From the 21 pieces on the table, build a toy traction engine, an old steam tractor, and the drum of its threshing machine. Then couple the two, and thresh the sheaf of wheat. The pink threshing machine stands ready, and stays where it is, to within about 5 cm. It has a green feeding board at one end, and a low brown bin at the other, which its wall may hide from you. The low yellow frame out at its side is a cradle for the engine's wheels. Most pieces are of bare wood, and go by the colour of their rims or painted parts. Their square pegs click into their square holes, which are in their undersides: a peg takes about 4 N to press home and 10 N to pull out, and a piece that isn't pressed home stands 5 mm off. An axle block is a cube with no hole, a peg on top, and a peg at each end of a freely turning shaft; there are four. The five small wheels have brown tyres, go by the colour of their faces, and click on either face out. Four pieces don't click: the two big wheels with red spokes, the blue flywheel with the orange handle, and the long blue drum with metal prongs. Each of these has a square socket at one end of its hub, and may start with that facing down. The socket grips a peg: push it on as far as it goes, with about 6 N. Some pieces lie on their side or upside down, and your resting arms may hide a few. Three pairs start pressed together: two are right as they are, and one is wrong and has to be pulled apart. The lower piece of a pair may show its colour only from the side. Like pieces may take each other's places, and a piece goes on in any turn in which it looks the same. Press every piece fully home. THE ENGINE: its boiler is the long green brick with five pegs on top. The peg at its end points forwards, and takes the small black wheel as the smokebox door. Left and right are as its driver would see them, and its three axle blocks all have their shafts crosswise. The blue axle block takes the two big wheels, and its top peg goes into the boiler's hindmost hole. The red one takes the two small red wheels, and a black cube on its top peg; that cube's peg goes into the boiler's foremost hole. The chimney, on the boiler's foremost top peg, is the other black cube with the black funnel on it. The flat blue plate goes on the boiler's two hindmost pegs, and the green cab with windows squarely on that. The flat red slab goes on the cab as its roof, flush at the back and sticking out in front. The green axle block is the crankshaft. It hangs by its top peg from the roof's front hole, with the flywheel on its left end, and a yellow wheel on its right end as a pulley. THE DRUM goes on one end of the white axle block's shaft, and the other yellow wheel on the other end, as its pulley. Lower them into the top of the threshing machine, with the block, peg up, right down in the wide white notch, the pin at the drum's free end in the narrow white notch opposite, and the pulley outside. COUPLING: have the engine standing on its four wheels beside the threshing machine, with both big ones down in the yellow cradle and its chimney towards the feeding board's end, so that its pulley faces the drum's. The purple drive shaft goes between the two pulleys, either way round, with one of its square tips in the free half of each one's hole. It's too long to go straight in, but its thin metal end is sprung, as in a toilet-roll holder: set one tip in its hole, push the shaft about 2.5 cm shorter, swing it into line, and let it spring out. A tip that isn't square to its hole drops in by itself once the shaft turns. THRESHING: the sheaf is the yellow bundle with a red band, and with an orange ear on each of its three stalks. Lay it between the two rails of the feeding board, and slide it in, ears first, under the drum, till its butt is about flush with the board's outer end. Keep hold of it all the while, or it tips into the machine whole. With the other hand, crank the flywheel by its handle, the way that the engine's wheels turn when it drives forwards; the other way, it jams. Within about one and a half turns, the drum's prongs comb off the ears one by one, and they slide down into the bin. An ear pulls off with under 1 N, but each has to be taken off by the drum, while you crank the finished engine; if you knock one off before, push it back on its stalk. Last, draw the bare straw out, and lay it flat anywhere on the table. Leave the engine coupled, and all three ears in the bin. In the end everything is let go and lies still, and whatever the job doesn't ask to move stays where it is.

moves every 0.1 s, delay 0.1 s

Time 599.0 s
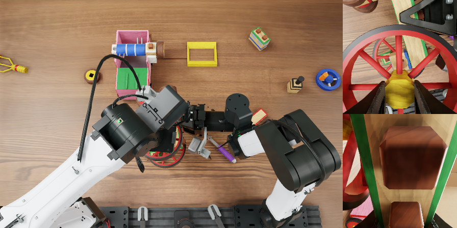C571 R494696313401512505488401502031 L490674295513596526598491484028

L501498501
L501498501
L501498501
L501498501
L501498501
L501498501
L501498501
L501498500
L501498500
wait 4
L501507500501500499490
L501514500
